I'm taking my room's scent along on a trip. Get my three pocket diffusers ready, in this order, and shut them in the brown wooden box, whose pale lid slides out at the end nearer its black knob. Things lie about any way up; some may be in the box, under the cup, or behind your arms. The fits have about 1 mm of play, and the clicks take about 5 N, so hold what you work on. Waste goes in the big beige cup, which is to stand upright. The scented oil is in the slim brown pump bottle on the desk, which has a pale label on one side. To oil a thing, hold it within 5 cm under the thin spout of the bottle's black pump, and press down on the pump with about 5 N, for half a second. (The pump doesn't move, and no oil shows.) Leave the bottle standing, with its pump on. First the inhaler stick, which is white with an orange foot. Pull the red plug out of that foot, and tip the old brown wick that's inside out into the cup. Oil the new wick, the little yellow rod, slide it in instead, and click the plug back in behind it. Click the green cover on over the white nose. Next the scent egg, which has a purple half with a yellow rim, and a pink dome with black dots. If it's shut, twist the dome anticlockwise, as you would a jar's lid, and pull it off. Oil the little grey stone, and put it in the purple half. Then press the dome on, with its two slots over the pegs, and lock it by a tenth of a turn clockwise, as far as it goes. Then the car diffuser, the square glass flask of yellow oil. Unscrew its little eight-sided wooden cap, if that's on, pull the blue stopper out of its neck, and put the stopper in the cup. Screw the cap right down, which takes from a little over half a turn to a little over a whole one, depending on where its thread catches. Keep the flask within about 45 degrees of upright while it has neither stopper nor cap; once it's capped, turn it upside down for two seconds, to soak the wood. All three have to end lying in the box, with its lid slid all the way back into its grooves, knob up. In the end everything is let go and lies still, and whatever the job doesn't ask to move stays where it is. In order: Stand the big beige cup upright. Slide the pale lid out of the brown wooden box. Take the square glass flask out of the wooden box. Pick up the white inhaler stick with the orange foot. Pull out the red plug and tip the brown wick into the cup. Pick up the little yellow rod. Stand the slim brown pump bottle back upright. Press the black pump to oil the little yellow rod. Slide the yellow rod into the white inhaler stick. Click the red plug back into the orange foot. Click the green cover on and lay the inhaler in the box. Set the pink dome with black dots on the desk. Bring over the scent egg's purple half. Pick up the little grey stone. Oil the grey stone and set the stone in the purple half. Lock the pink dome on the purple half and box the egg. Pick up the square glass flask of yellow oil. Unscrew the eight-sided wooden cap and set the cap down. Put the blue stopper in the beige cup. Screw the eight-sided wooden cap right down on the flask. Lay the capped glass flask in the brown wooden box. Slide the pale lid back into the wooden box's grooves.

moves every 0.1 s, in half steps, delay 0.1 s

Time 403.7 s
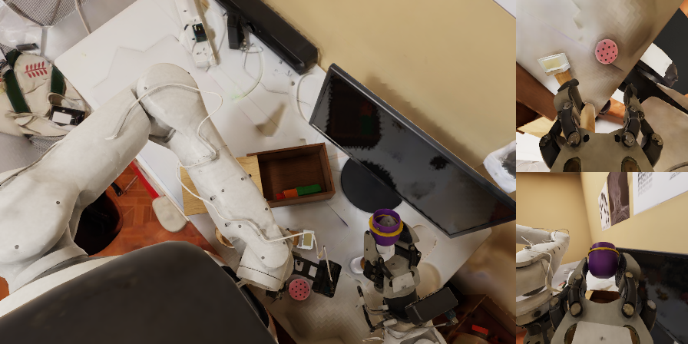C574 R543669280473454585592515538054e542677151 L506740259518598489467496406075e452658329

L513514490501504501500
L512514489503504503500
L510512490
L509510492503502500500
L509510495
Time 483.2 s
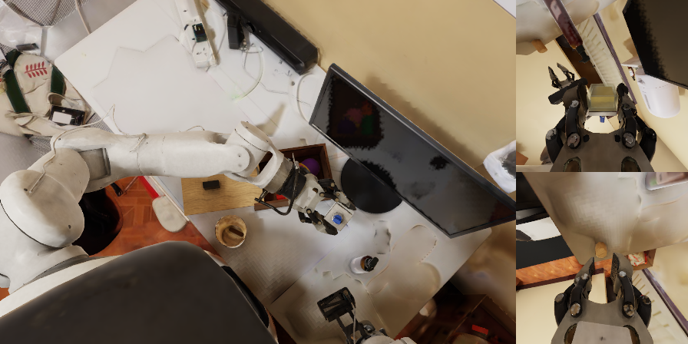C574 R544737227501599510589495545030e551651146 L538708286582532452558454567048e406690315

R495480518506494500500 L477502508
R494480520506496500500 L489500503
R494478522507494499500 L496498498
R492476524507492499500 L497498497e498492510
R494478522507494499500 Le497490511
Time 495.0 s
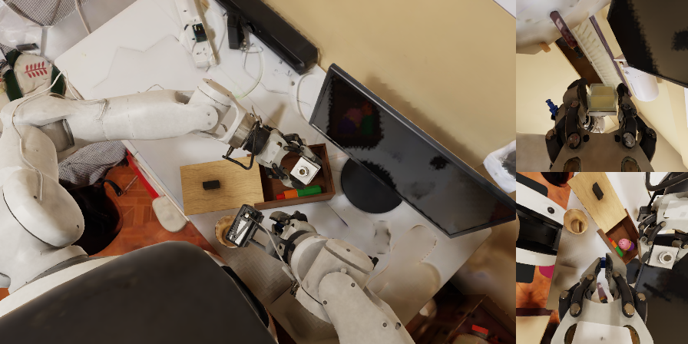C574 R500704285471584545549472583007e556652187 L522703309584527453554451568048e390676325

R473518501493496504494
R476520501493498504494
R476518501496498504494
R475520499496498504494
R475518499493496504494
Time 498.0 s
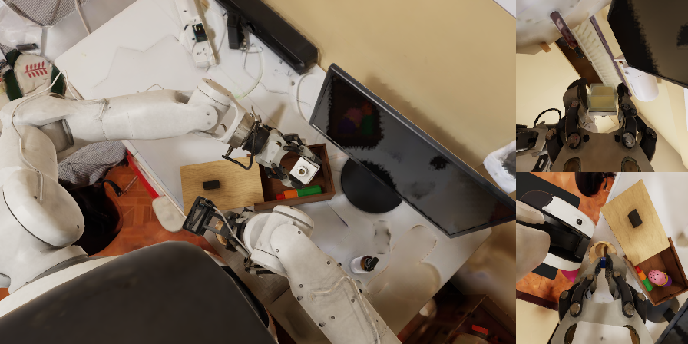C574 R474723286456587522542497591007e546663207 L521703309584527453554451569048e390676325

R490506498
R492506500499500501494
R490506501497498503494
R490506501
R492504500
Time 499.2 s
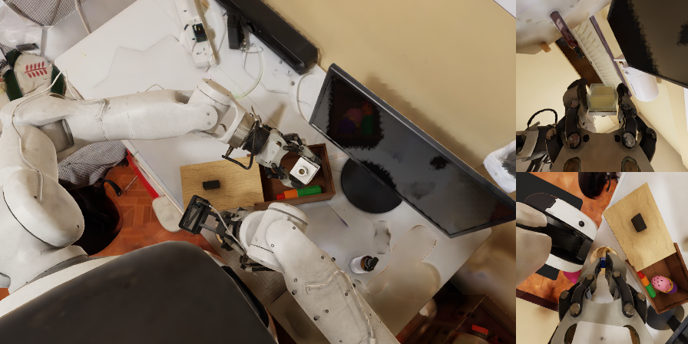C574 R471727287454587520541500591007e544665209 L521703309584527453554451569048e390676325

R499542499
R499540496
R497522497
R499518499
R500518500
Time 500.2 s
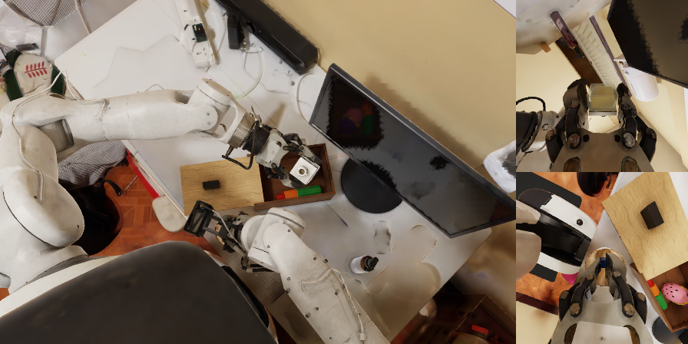C574 R471739287454587520541500591007e542670208 L521703309584527453554451569048e390676325

R500512500
R499506499499500501514
R499502499499500501507
hold
hold
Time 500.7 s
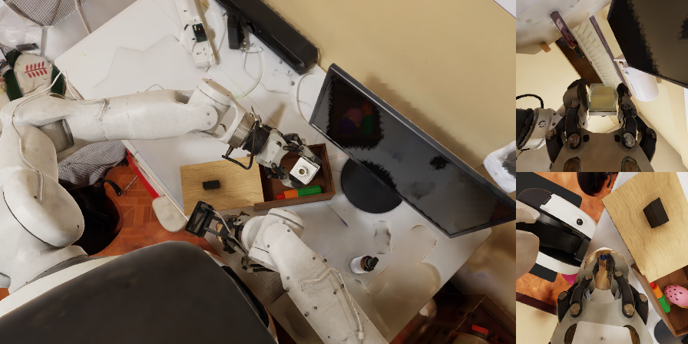C574 R471741287454587520541501591015e541671208 L521703309584527453554451569048e390676325

hold
hold
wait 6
R500480500
R500460500
R522456485499506496540
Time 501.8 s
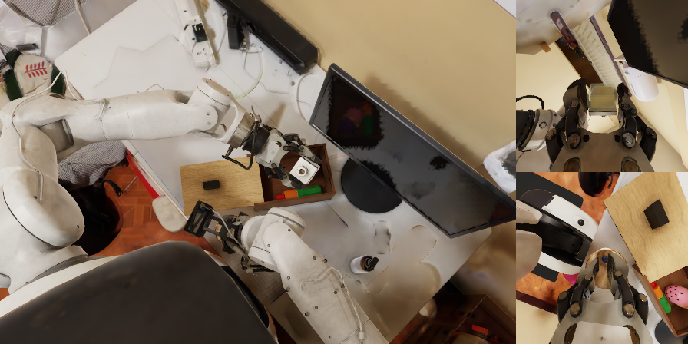C574 R470739286453586519541502591014e542670208 L521703309584527453554451569048e390676325

R545462466495512491540
R542476468496510493530
R542484468496510493511
R550490457493514493500
R559492452495516491500e522496443
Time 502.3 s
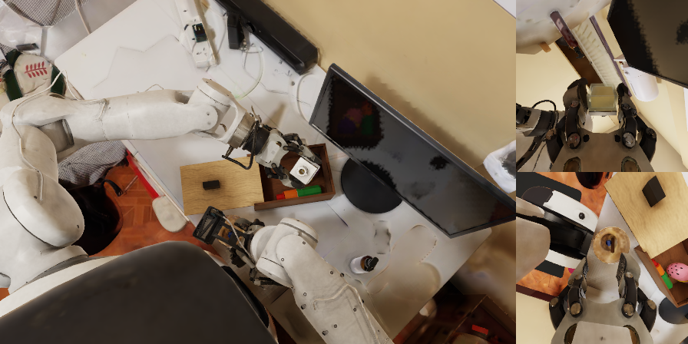C574 R478732280459589519548504588055e547666203 L521703309584527453554451569048e390676325

R539494468497510494500e514502459
R535494467494510494500
R548494457493512493500
R559492452492516491500
R539494468494512494500
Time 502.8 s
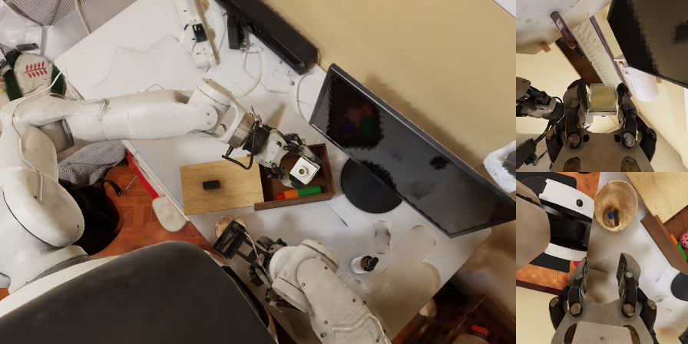C574 R492731268467593518559505581055e552663190 L521703309584527453554451569048e390676325

R537494470497510494500
R549496459493512493500
R559498449492516491500
R539498468497510494500
R538502467494510494500
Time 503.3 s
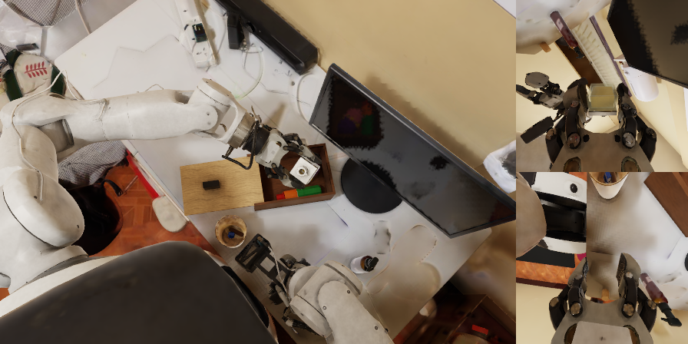C574 R503730259474595516568506573055e555660179 L521703309584527453554451569048e390676325

R548504457493514493500
R558506450492516491500
R538504467494510494500e505476470
R536508468496510493500e503476472
R546512459495512491500
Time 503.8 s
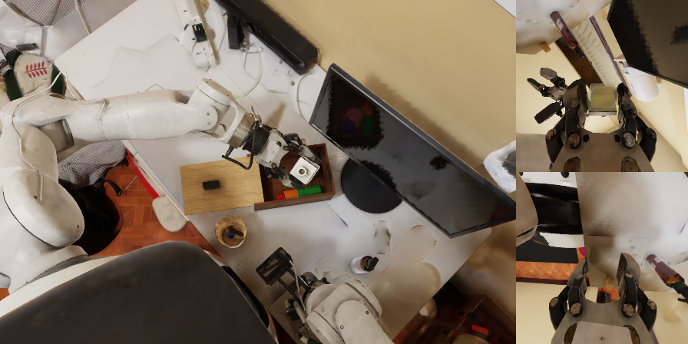C574 R513732250481597513575506565055e556656170 L521703309584527453554451569048e390676325

R558516450492516491500
R538510467494510494500
R536512468494510494500
R545518460493512493500
R556522449492516491500
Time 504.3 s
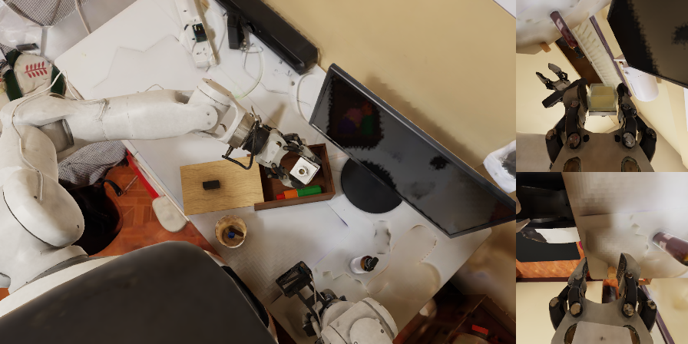C574 R524735241487599510582505557055e555654162 L521703309584527453554451569048e390676325

R539516466494510494500
R536516465494510494500
R546520459493514493500e496486473
R552522453493516493500e494484470
R540514467494510494500
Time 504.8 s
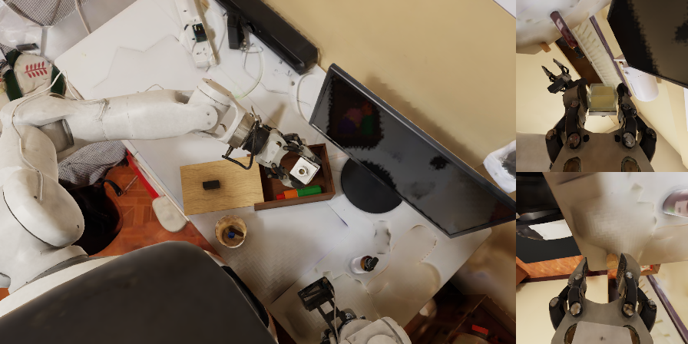C574 R535740230493600505588503548055e554652154 L521703309584527453554451569048e390676325

R532512472496510496500
R530512474496508496500
R530510474496508496500
R523508481496506496500
R517508483497506497500
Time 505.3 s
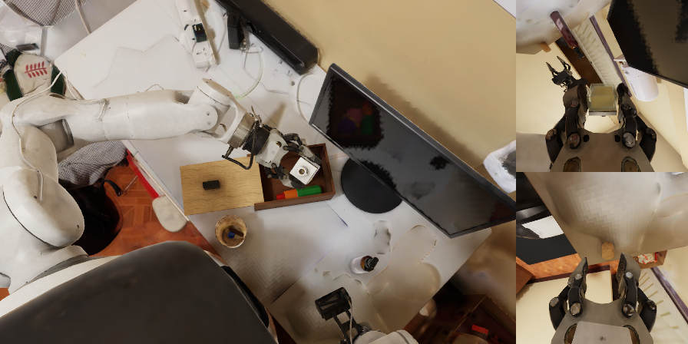C574 R542743224497600502591501541055e553651150 L521703309584527453554451569048e390676325

R514508486497504497500
R514506486497504497500
R513504488
R513506488499504499500
R512506489499504499500
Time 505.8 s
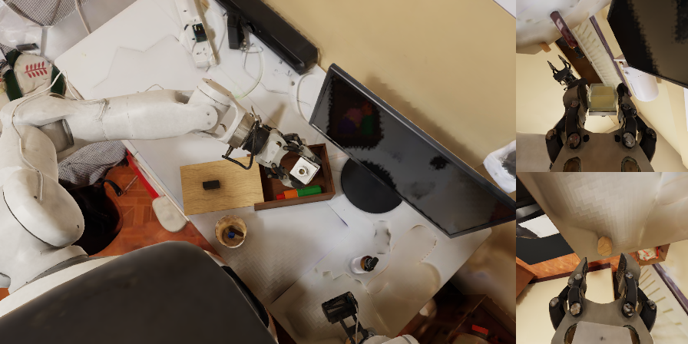C574 R546744221499600501592501538055e552650149 L521703309584527453554451569048e390676325

R507504490
R504502493e503490503
R503502497e504490504
R504498499
hold
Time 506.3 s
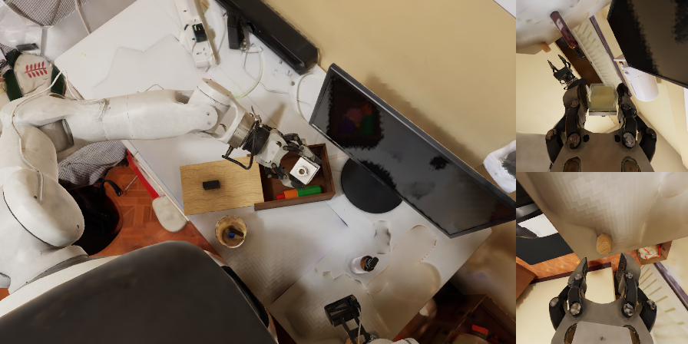C574 R547745220499600500593501537055e552649148 L521703309584527453554451569048e390676325

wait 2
R503510500499502499500
R501522501
R500534500500502500500
R499538499
R499528496
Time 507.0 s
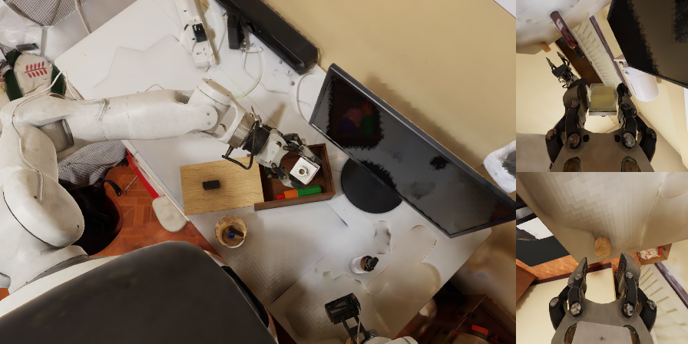C574 R547749220500600500593500536055e553651150 L521703309584527453554451569048e390676325

R499522499
R500522500
R499522499
R500514497
R499512499
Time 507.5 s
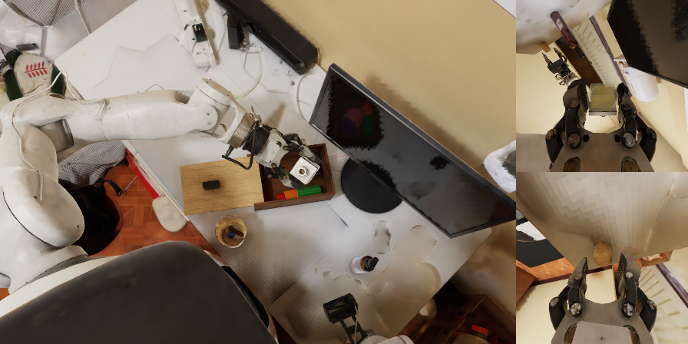C574 R547754220500600500593500536055e553653152 L521703309584527453554451569048e390676325

R500514500
R499516499
R501516499
R500514500
R499508499500500500460
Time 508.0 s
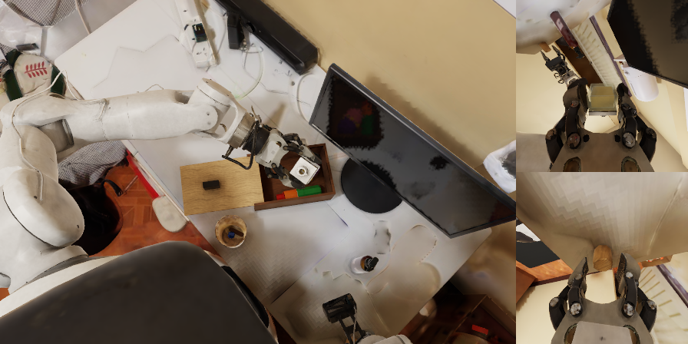C574 R547758220500600500593500535055e553654152 L521703309584527453554451569048e390676325

R499504499500500500460
R500502500500500500460
R500502500500500500466
R500502500500500500466
R500502500500500500466
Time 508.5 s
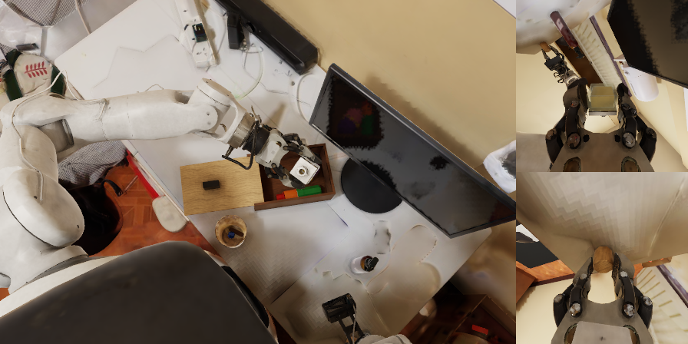C574 R547758220500600500593500536035e553654153 L521703309584527453554451569048e390676325

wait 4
R499490499 L502502493500496500490
R500478497 L505506487
R500468500 L505506482499496501490
R503476503 L506504486
R500476506 L505504482499496501490
R498472507501496499490 L506508480501494501490
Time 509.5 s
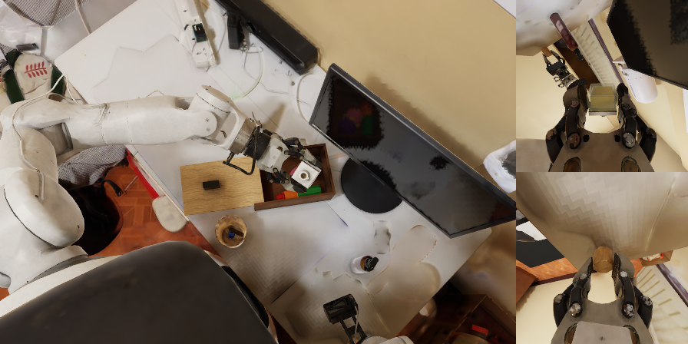C574 R547754220500600500594500535035e553652151 L522705308585528456552452571048e390678323

R500468511504492499490 L506508475500494503490
R500468508504492499490 L508508476500494503490
R500468508504494499490 L509508475499494501490
R498476507 L506506480
R498478510504492499490 L505506479499496501490
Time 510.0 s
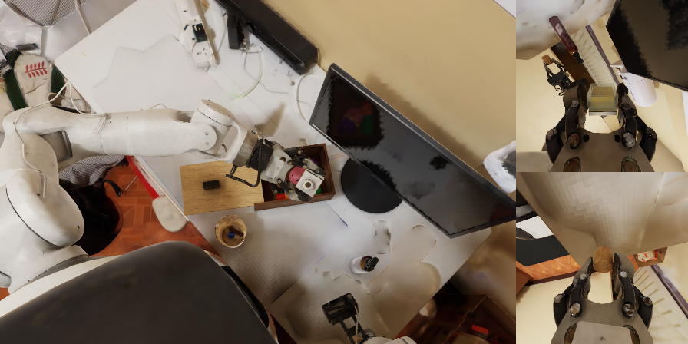C574 R547747222500600502592499540035e552650149 L524707303587530461549452573048e390680321

R497476514507486499490 L508508479500492503490
R498474521509484497490 L508510470500494503490
R498474521509484497490 L508510470500494503490
R498480516509488497490 L506506478
R497478514509488497490 L508506476500496503490
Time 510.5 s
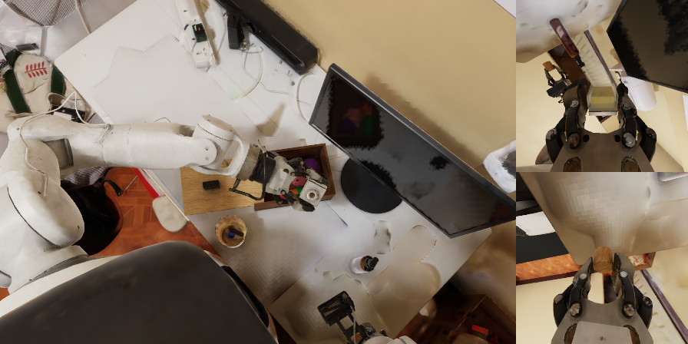C574 R546742225501600508587495550035e552648148 L526709299589532467545453576048e390683318

R495476515507486499490 L509510478500492503490
R495472521509484497490 L508508470500492503490
R498472521509484497490 L508510470500494503490
R498480516507488499490 L508504476500496500490
R500480514509488497490 L506506478499494501490e505518476
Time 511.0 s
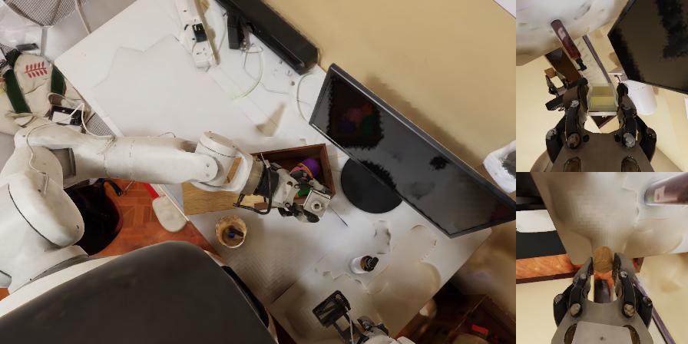C574 R545737230500599515580491560035e552647146 L528712294590535473542454578048e391686314

R497476517509486497490 L508508476500492503490
R497472520509484497490 L509508472500492503490
R498472521509484497490 L509508472500494503490
R498480516506490497490 L505506476
R497480514506488497490 L506504478499494501490
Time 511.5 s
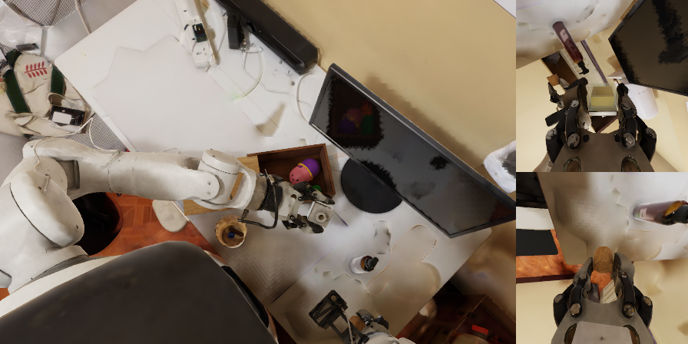C574 R544732234500598521572485568035e551646145 L530714290590537478538454580048e393690310

R497476517509484497490e495504491 L509508478500492503490
R497472520511484497490e495504491 L509508469499494501490
R494476520510486499490 L509508472500492503490
R495482513504488499490 L506506478
R497480514506488497490 L508504476499496501490
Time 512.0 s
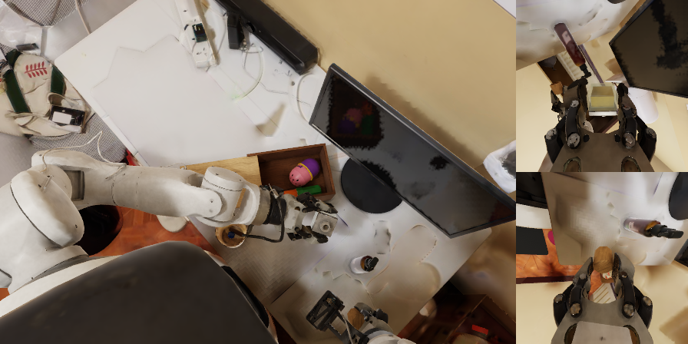C574 R543727238498596528563480575035e551646144 L531717286590540485534455582048e395693306

R497476520509486497490 L508508479500494503490
R497472520510484499490 L508510470500492503490
R498472518509484497490 L509510472500492503490
R500480514506488497490 L506508478
R497480514509488497490 L506508480499494501490
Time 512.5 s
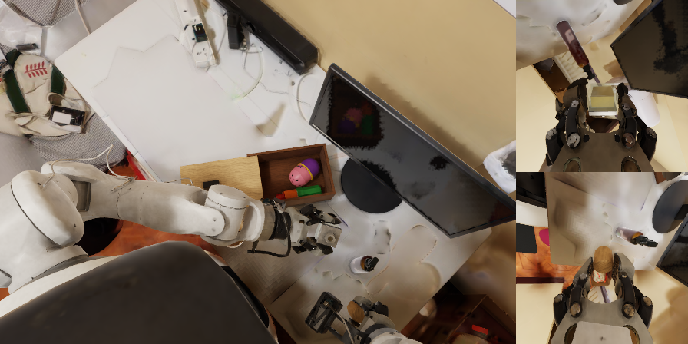C574 R542722242495594533553475581035e551645144 L533718281590542490530455584048e398697301

R497476517509486497490 L508510479500492503490e511514468
R497474517509484497490 L508512470498494504490
R498472521509484497490 L508512473498492504490
R498480516506490497490 L506508480500494503490
R501480516507490496490 L506508478500496503490
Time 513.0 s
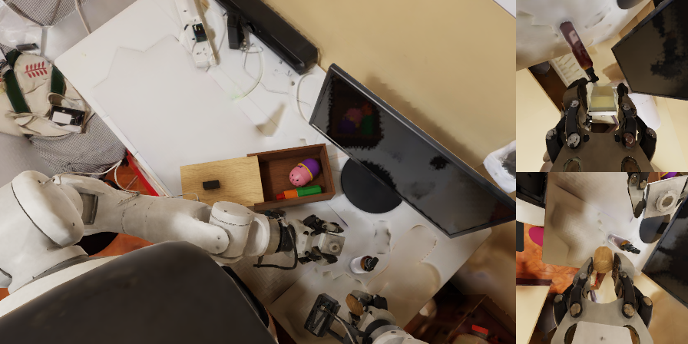C574 R541717246491592539542468585035e551644144 L535721276590544496526456586048e401700294

R497476517509486497490 L508510479500492503490
R497472520509484497490e503480503 L509510472500492503490
R500474517509486497490e504478504 L509510472500494503490
R501480513506488497490 L506508478500496503490
R501486510506490497490 L506508480500494503490
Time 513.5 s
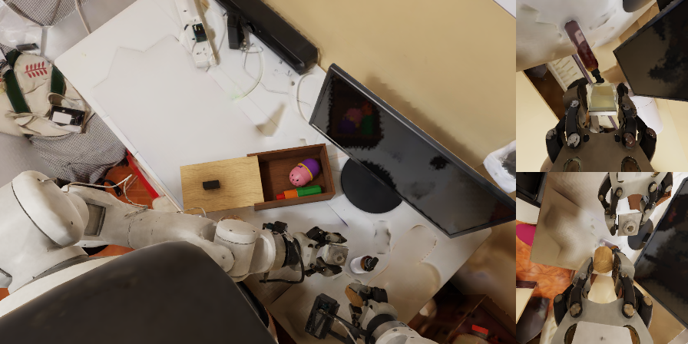C574 R539711250488589544531462587035e551641144 L537723271589546502522455587048e404702289

R501488513506490497490 L506508480500494503490
R500488511504492499490 L506508478499494501490
R500488511504494499490e504480507 L506508480499494501490
R498488510504492499490e504478507 L505508482
R503490509503492497490 L505506485500496503490
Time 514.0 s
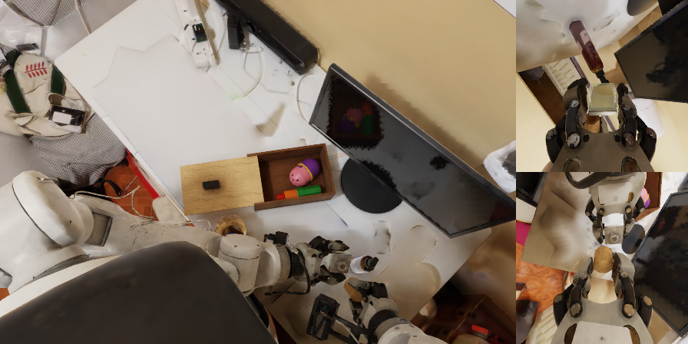C574 R539708253484587547524458587035e552640145 L539725267588548506518456588048e407703284

R503492509 L505504487
R500498508501496499490 L503500489
R498500510 L500500494
R498502510503496497490e504480510
R497502508e504478510
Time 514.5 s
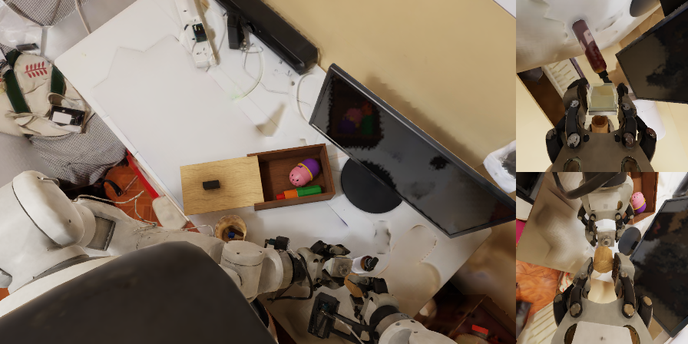C574 R539708255484587547520456588035e553638147 L539726266587549508517456588048e408703282

R501500504501496499490
R500502506
R501506507
R500508506
R498508504e504482513
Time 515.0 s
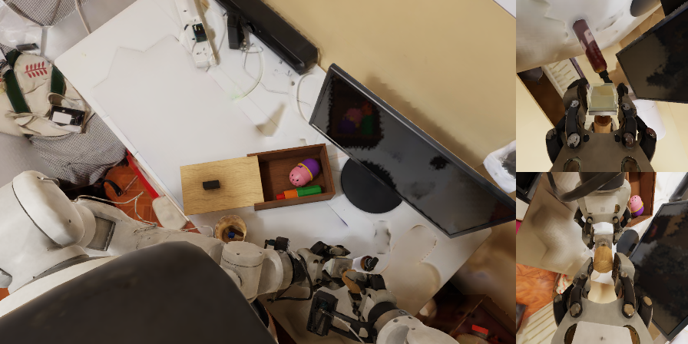C574 R538709257482586548518455587035e553635149 L539726265587549508517456588048e408703282

R498510504e504480513
R500506503
R501504504
hold
hold
